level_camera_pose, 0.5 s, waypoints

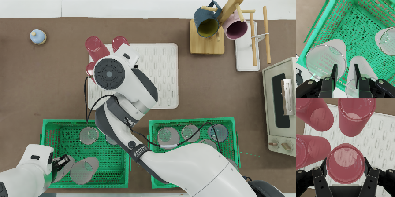R -98 750 188, -5 96 27, 98 0 18, 68. L -302 712 -161, -6 100 -3, 82 7 57, 32. Camera 879, 2 99 11, 100 -2 0
R475688297495596527598500518068 L424678210494600497582507557032

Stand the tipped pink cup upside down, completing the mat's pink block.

R474688301495595529599500517028 L424687209494600497582507557031
